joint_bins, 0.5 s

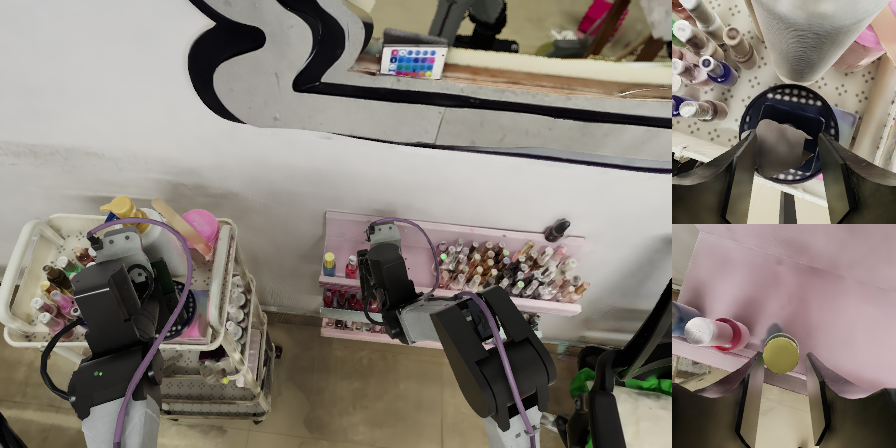R joints 29 129 61 29 12 8, 450 -11 46, 76 20 -61, 26 -96 2, 34. L joints 24 56 44 -27 1 1, 268 347 275, 73 30 -62, 39 -92 0, 49. Camera 18 49 988, 50 3 -87, 9 -100 2

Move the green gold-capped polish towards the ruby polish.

128 94 122 101 127 129 100 129 119 172 72 130 129 157
